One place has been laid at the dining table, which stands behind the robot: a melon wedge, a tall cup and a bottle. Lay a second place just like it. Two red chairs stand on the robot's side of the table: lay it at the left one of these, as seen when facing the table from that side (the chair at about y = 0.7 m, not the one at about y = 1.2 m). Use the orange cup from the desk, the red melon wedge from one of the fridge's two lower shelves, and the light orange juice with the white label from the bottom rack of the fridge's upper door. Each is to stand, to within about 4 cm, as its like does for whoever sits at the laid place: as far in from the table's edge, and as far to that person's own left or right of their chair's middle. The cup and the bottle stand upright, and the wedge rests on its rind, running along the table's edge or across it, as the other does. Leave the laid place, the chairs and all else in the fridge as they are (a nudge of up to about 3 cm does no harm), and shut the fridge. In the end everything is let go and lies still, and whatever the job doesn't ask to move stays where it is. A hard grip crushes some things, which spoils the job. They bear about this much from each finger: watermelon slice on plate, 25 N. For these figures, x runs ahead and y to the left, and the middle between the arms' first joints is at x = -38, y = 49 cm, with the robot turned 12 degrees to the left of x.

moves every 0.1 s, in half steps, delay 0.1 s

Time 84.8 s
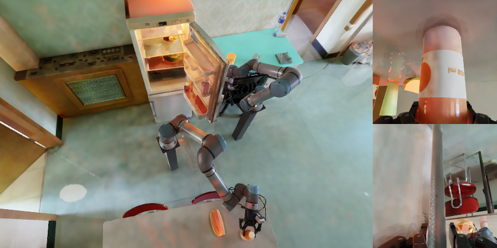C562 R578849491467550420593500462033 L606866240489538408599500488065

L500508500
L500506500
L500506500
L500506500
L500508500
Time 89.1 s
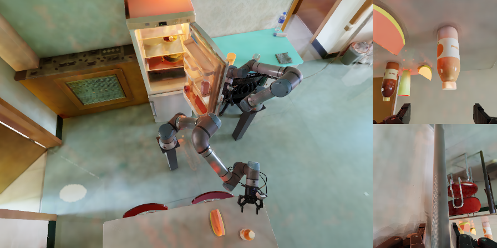C562 R576849489466550420592500461039 L603839272488538408599500487088

R487500493 L457478508
R487500493500504500500 L457478508
R487500493 L457478508
R488500491 L457478508502502499500
R488500491500504500500 L455478508
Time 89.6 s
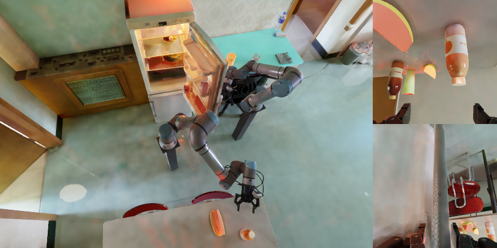C562 R574849488465551421591500460039 L596835273487538409599499486088

R488500491 L457480508
R480500489500506500500 L459482507
R471500485500508500500 L464484506
R463500481500510500500 L468486505
R460500478500512500500 L470486505500502500500
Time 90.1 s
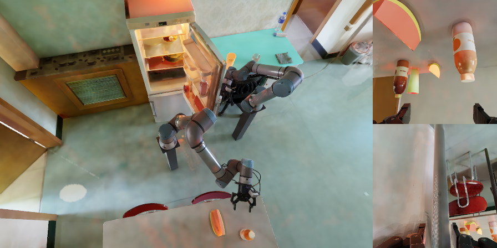C562 R572849487463551422590501457039 L590832274487539409599499486088

R458500478498512500500 L472486506
R456500477498514500500 L472486506
R456500477498514500500 L472486506
R456500477500514500500 L472486506
R456500477500512502500 L472488504502502500500
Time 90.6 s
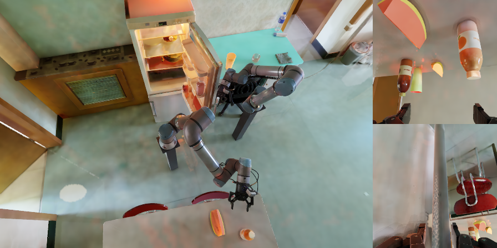C562 R565849484458551425587500451039 L586830275486539409599499485088

R454500479500512502500 L472488504
R454500479500512502500 L472488504
R453500480500512500500 L472488504
R453500480500512500500 L472488506
R453500480498512500500 L470488505
